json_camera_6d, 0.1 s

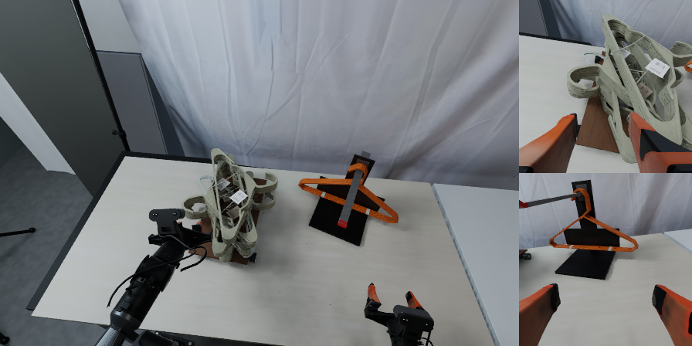R 357 327 742, 14 -57 81, 98 22 -1, 100. L -197 150 771, 8 -23 97, 99 -5 -9, 51. Camera 946, 2 -66 -75
{"right": {"position": [0.357, 0.327, 0.742], "rotation": [0.175, -0.792, -0.585, 0.975, 0.221, -0.008], "gripper": 0.100}, "left": {"position": [-0.197, 0.150, 0.771], "rotation": [-0.073, -0.972, -0.225, 0.995, -0.054, -0.090], "gripper": 0.051}}

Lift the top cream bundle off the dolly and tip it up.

{"right": {"position": [0.357, 0.327, 0.742], "rotation": [0.175, -0.792, -0.585, 0.975, 0.221, -0.008], "gripper": 0.100}, "left": {"position": [-0.181, 0.128, 0.786], "rotation": [-0.085, -0.989, -0.119, 0.996, -0.082, -0.037], "gripper": 0.050}}
